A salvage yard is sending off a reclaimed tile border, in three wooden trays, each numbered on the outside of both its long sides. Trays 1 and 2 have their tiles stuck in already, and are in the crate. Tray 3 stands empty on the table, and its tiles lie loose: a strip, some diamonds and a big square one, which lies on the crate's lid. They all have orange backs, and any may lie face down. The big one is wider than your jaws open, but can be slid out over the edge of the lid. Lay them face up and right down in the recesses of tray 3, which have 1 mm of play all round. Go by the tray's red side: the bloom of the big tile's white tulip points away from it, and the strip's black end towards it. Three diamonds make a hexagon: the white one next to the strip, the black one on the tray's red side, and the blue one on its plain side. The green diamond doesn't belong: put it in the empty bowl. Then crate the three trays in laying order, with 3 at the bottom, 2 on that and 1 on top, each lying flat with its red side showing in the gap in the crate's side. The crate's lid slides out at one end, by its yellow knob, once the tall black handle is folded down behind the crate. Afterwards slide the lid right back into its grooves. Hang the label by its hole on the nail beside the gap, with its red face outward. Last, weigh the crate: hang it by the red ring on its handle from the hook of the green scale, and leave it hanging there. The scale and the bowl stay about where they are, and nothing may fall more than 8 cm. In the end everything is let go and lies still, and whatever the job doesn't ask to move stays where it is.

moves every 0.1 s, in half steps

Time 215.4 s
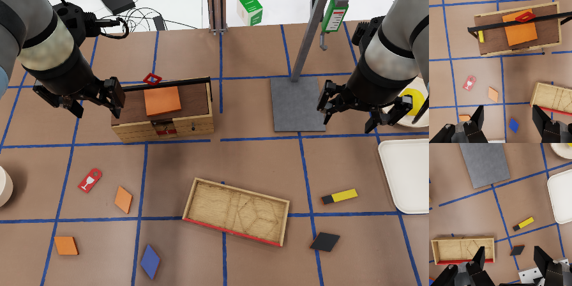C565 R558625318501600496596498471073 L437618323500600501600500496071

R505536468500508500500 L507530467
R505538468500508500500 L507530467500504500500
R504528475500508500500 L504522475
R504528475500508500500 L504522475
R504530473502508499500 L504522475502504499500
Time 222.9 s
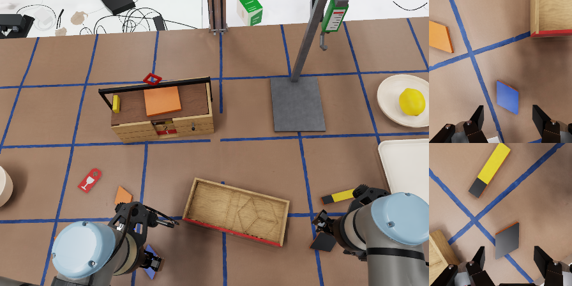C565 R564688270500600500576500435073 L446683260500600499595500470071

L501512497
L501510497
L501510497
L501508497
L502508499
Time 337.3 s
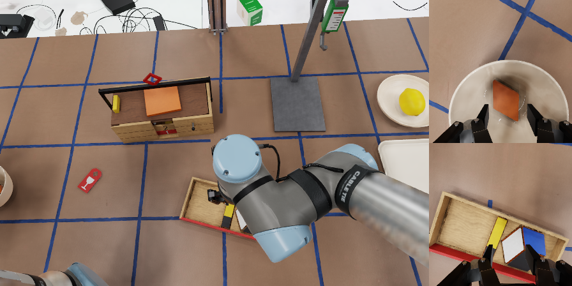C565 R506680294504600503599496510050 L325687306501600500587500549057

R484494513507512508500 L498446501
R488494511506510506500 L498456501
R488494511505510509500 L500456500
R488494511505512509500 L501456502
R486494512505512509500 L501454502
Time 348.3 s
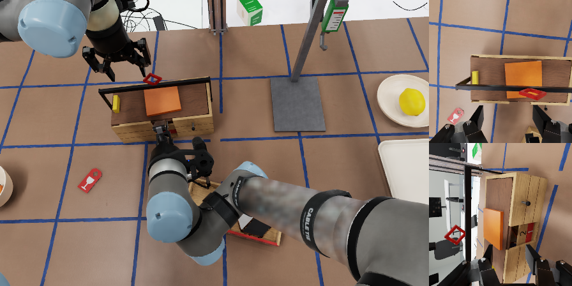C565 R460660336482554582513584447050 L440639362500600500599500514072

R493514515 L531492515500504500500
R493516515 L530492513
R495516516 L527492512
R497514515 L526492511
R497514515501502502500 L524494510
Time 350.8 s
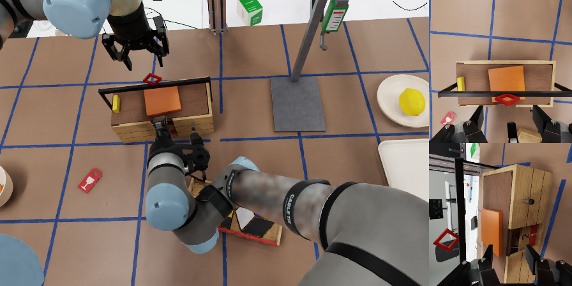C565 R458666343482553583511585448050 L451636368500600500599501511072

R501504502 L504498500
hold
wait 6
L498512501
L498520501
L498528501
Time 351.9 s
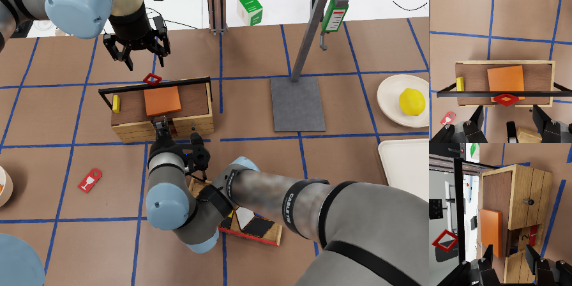C565 R458666343482553583511585448050 L451636368499600500599501511072

L498532501
L498532501
L500530500
L500528500
L500526500
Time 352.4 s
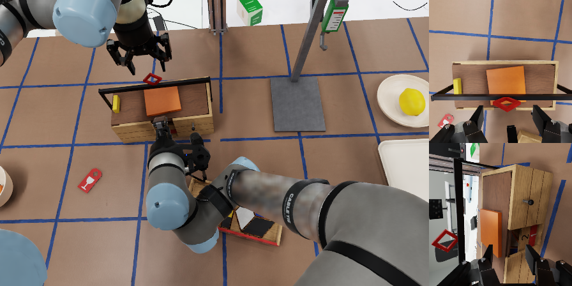C565 R458666343482553583511585448050 L451641368499600500599501511072

L500524500
L500522500
L500520500
L500518500
L500516500502502499500
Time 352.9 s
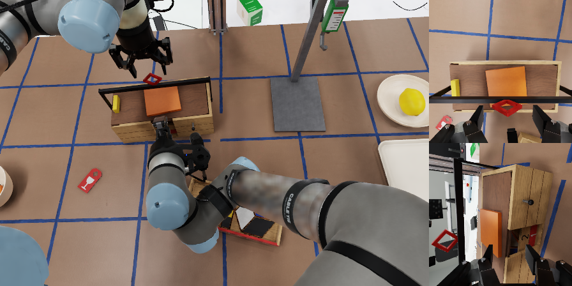C565 R458666343482553583511585448050 L451644368499600500599501511072

L500514500
L500514500
L500512500
L498510501
L498508501
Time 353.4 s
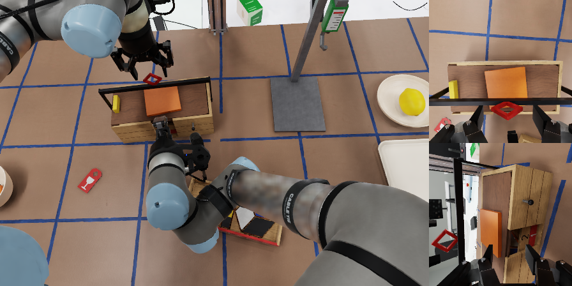C565 R458666343482553583511585448050 L451646368500600500600500510072

L498508501
L498508501
L498510501
L498510501
L497510499
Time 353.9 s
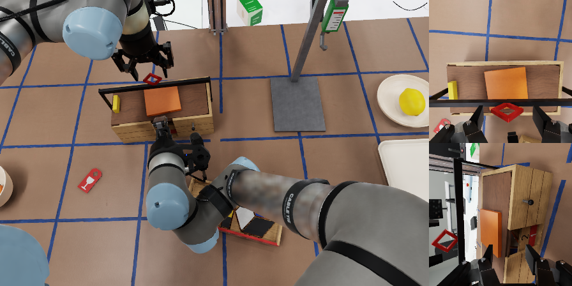C565 R458666343482553583511585448050 L451647368500600500600500510072

L497510499
L499510498
L500510500
L500508500
L500506500500500500460
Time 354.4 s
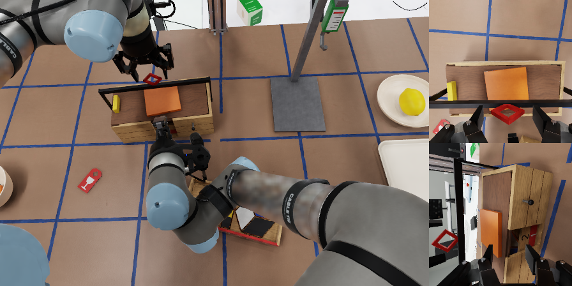C565 R458666343482553583511585448050 L451648368500600500600500510072

L500504500500500500460
L498502501500500500460
hold
L500500500500500500460
L500500500499500498460
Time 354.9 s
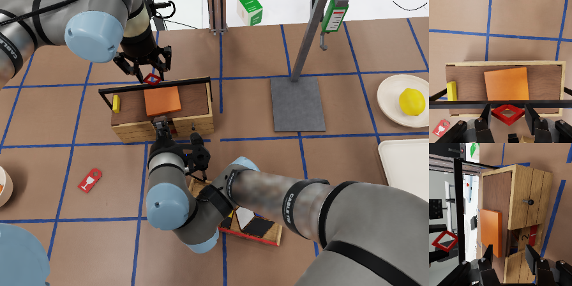C565 R458666343482553583511585448050 L451648368500600500600500510051

L500500500499500498460
L500500500499500498460
hold
hold
hold
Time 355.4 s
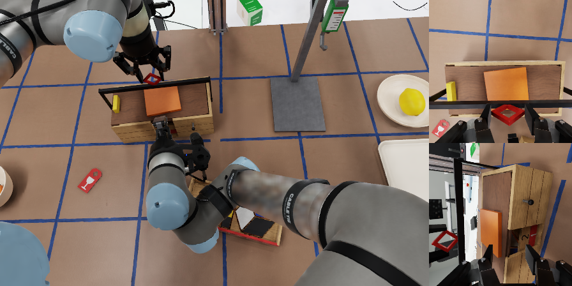C565 R458666343482553583511585448050 L451648368500600500600500510051

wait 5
L499500510489500501490
L498500522477500499490
L497500529472500499490
L497502536464500497490
L496504539461500496490
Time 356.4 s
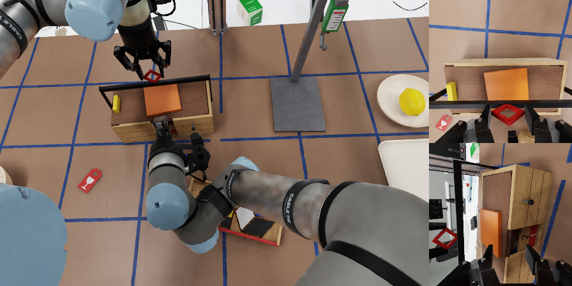C565 R458666343482553583511585448050 L451648371501599489600500510051

L497504536464500497490
L496506539461500496490
L496508539461500496490
L496508534466500496490
L497510536468500495490
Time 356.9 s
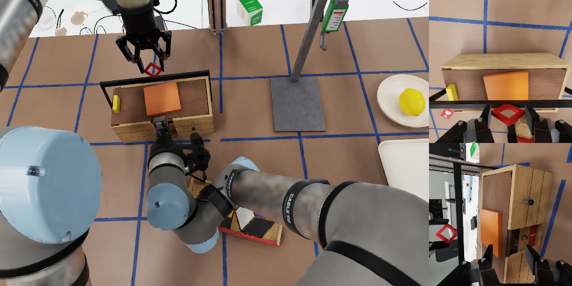C565 R458666343482553583511585448050 L450650376502595469600501510051

L497512536469500497490
L496514539471500497490
L496518539483500498490
L497522540493500499490
L495524541504500500490
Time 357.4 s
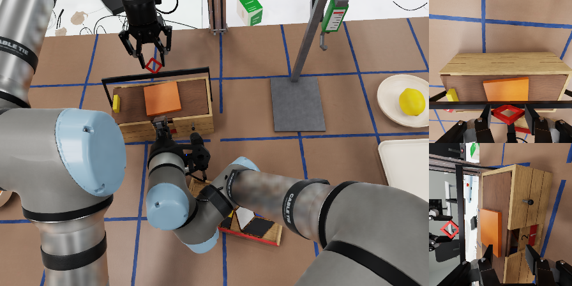C565 R458666343482553583511585448050 L450652382504591458600500509051

L495528541509500500490
L495530541513500500490
L495528537512500500490
L496530534514500501490
L497532531514500501490
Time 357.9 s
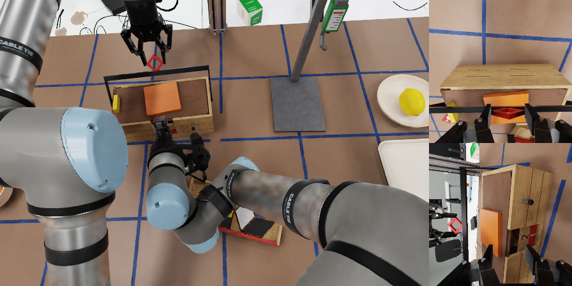C565 R458666343482553583511585448050 L449656388504593463600500509051

L497536531514500501490
L496536530514498501490
L496538530514498501490
L496536527513498502490
L497538524514500501490
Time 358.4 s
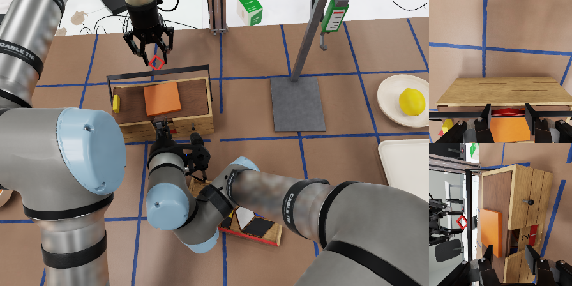C565 R458666343482553583511585448050 L449662392503595470600500510051

L496538523514500501490
L498540522515500503490
L497542520515500503490
L497544520515500503490
L498540517514500501490
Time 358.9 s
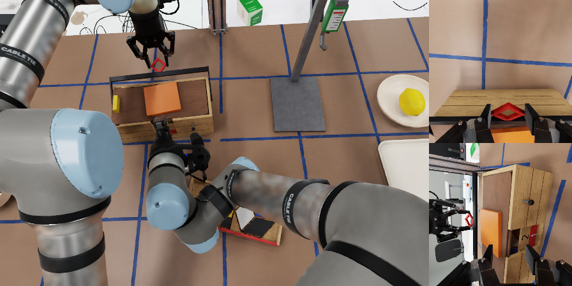C565 R458666343482553583511585448050 L448669396502597478600500510051

L499540514514500501490
L500542512514500501490
L500542509514500501490
L499542507514500501490
L500540504514500501490
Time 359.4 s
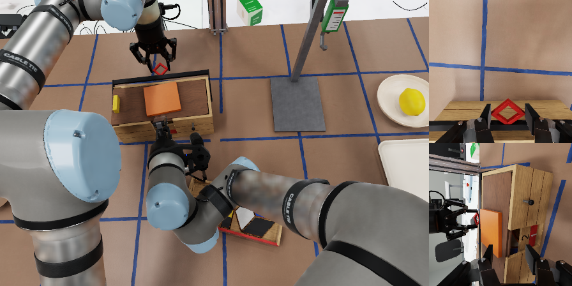C565 R458666343482553583511585448050 L448675398501599485600500510051

L500536504514500501490
L500530504513500502490
L501526502510500501490
L500524500510500501490
L502520499510500501490
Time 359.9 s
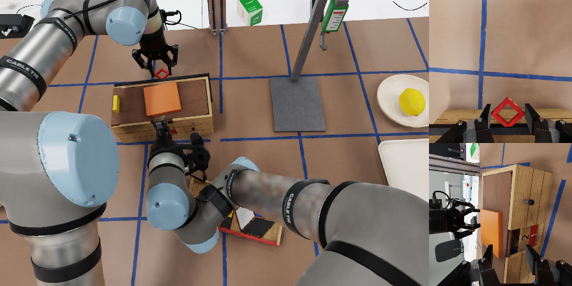C565 R458666343482553583511585448050 L448681398501600490600500510051

L501518497510500501490
L501516497509500500490
L501514497507500501490
L501514497507500501490
L501512497
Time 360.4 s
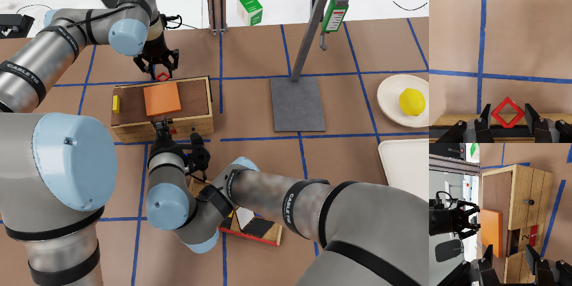C565 R458666343482553583511585448050 L448684397500600494600500510051

L501510497
L502508499
L502506499504500500490
L502506499
L502504499
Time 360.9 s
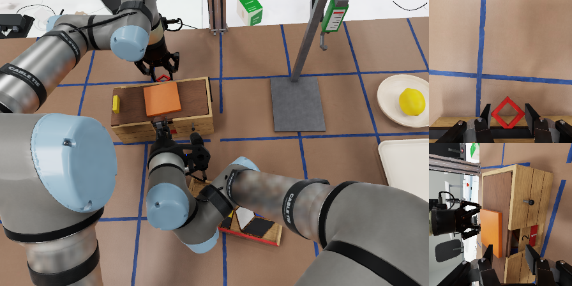C565 R458666343482553583511585448050 L448686397500600496600500510051

L502504499504500500490
L502502499
L500502500
L500502500504500500490
L500502500
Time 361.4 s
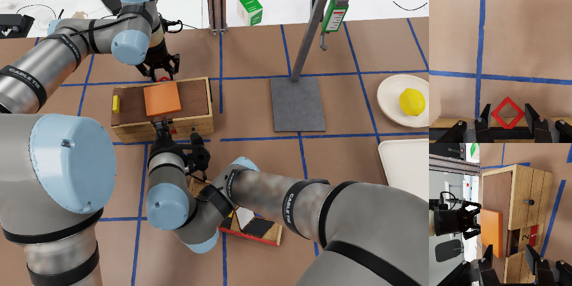C565 R458666343482553583511585448050 L448687397500600497600500510051

L501502502
L501502502505500502490
L501502502
L501502502
hold
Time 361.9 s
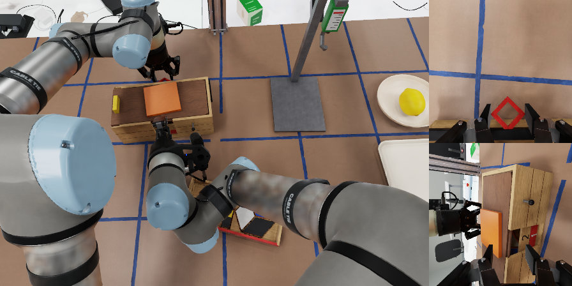C565 R458666343482553583511585448050 L448689396500600498600500510051

L501496502
L502494504
L502494504
L502494504
L502494504
L502494504
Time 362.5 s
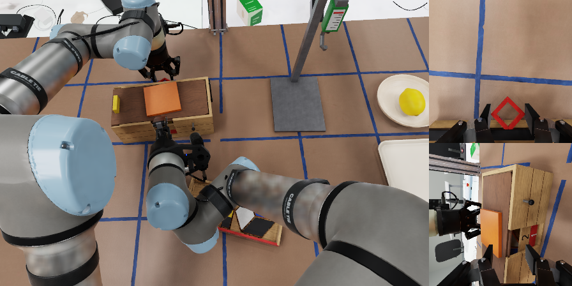C565 R458666343482553583511585448050 L448689397499600499600501510051

L501496502
hold
hold
hold
hold
L500500500500500500514
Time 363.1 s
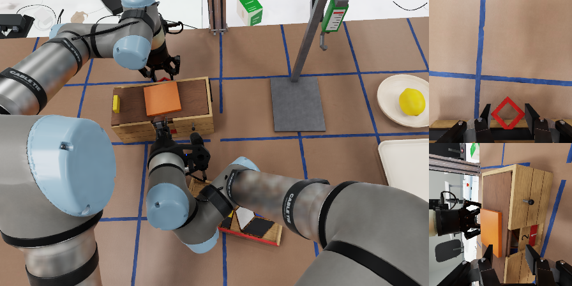C565 R458666343482553583511585448050 L448688397499600500600501510051

L500500500500500500510
L500500500500500500510
L500500500500500500510
L500500500500500500510
hold
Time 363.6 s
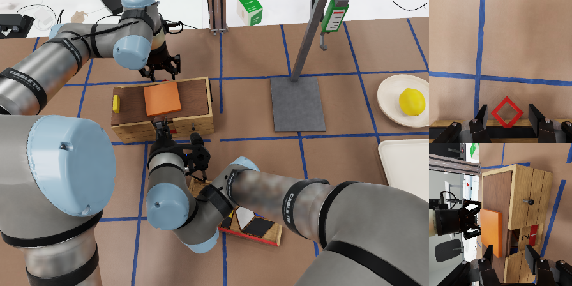C565 R458666343482553583511585448050 L448688397500600500600500510061

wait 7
L500488500
L500476500
L500464500
L501456502
L501452502
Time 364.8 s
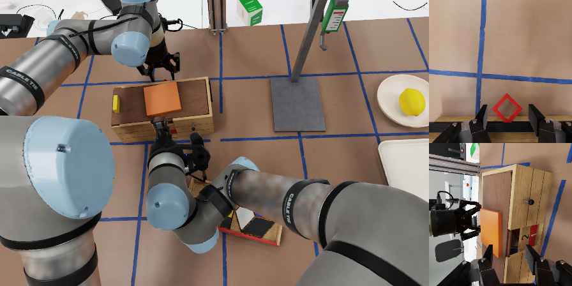C565 R458666343482553583511585448050 L448686397499600500600501510061

L501450502
L501448502
L500450500
L499452494500498500500
L500454487500496500500
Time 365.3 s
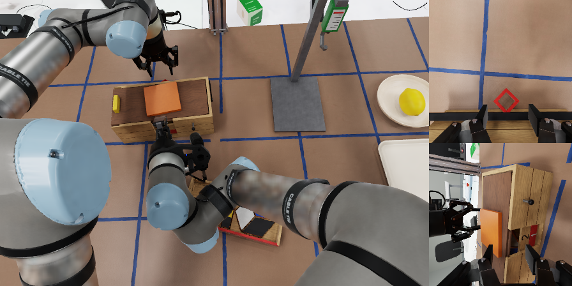C565 R458666343482553583511585448050 L448678396499600499600501510061

L501456481500494500500
L501456477502492499500
L502460474500492500500
L502468474500492500500
L501476477500492500500
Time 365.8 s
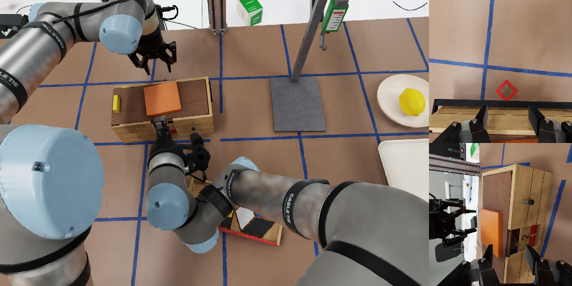C565 R458666343482553583511585448050 L448672393499600500599501514061

L502482478500494500500
L501488481
L501490481500496500500
L502492483
L501492486502496499500
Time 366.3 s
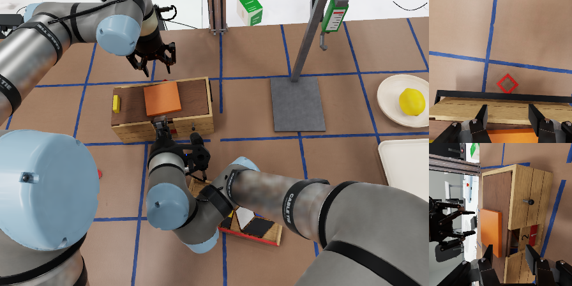C565 R458666343482553583511585448050 L448670390499600499599501516061

L502492487
L501494490
L502494492500496500500
L502496492
L502496492
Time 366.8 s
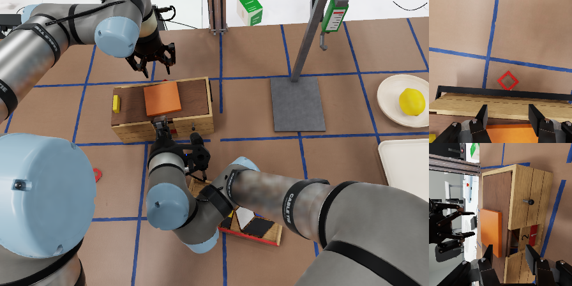C565 R458666343482553583511585448050 L448669389500600500598500518061

L502496492
L502496492500498500500
L502496492
L502496492
L502496492502498499500
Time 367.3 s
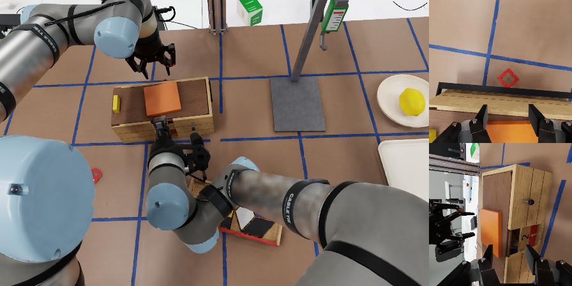C565 R458666343482553583511585448050 L448669387499600499598501519061

L501496493
L501496493502496499500
L501496493
L502496495
L501496497
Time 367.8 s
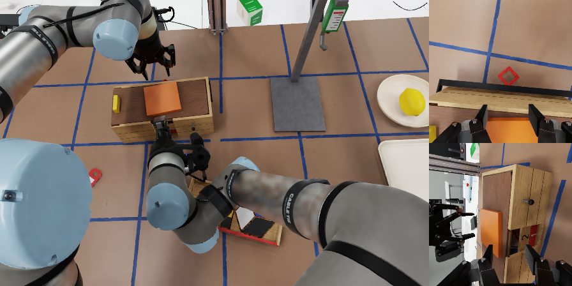C565 R458666343482553583511585448050 L448668386500600500598500520061

hold
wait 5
L500514500
L501526497
L501532497
L503530485
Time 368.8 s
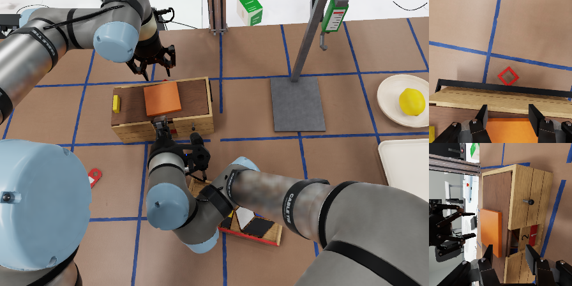C565 R458666343482553583511585448050 L448669386500600501598500521061

L506526474
L508518464
L509508458
L510502456
L511502453
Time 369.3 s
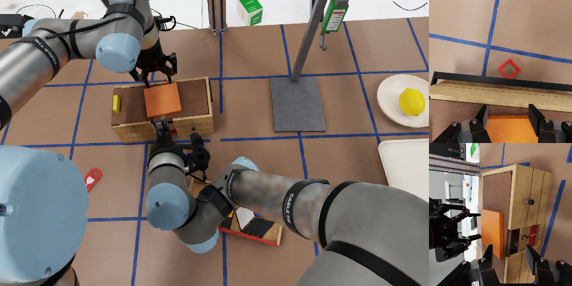C565 R458666343482553583511585448050 L449672382500600500598500521061

L511502453
L512502450
L511500453
L512500450
L512500450
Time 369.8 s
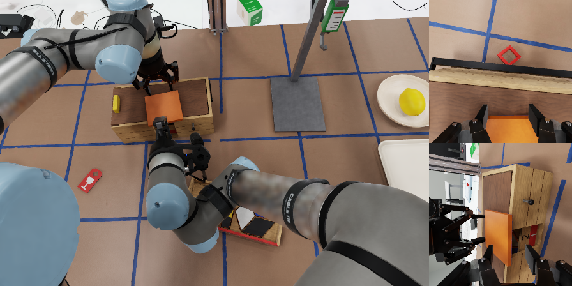C565 R458666343482553583511585448050 L451672375500600500598500521061

L511500453
L509500463
L507500476
L504490486
L502478495
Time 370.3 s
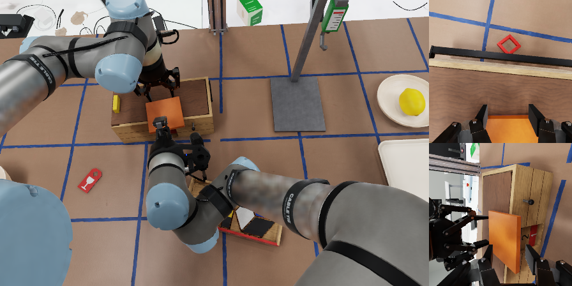C565 R458666343482553583511585448050 L452671369500600500598500521061

L500466500
L501458502
L500452504
L500458504
L499456503
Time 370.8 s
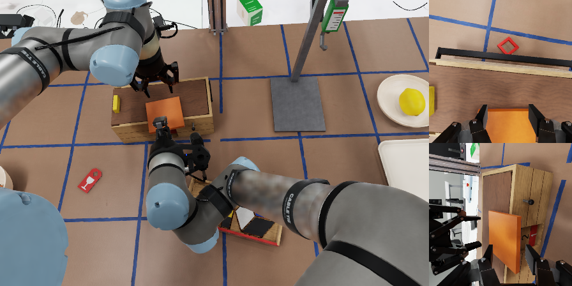C565 R458666343482553583511585448050 L452666369500600500598500521061

L499456503
L498454501
L498452501
L498450501
L500456500
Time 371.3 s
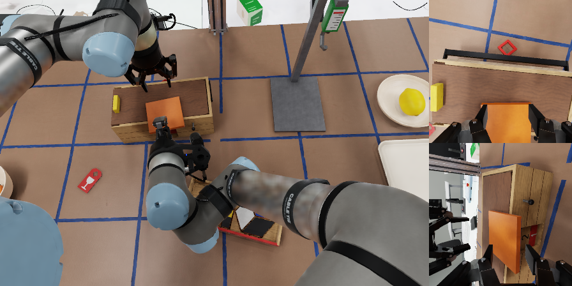C565 R458666343482553583511585448050 L452660370500600500598500521061

L500468500
L500478500
L500488500
L500494500
hold
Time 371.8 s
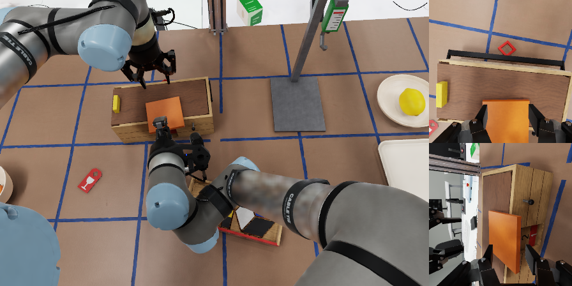C565 R458666343482553583511585448050 L452656370500600500598500521061

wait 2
R499506510
R497512520
R496518530
R497518531
R496520534
R497522536
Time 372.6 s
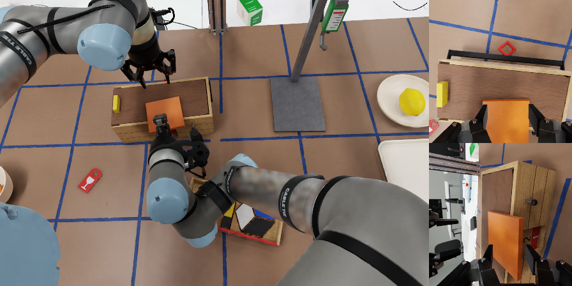C565 R457668346482553583511585448050 L452656370500600500598500521061

R496522539
R496520534
R497506531
R498490526
R500476521
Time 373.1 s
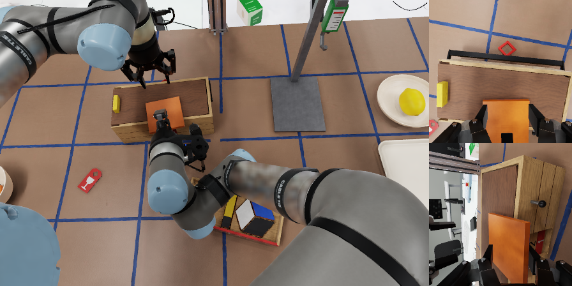C565 R456670351482553583511585448050 L452656370500600500598500521061

R500466516
R500458512
R499452510
R499450507
R499452507
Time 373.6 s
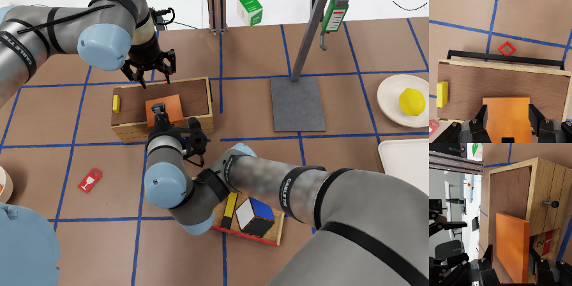C565 R456665352482554583511584448050 L452656370500600500598500521061

R500464504501502502460
R500474504501502502460
R502484504501502502460
R501490502
R501492502500500500463
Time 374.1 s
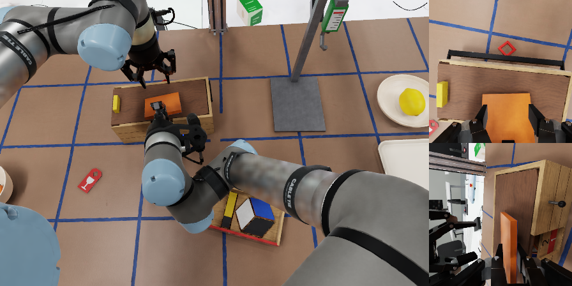C565 R456661353483553583511585448016 L452656370500600500598500521061

R501494502500500500479
R501496502500500500489
R500498500500500500489
R500500500500500500489
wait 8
R500488500
R500476500
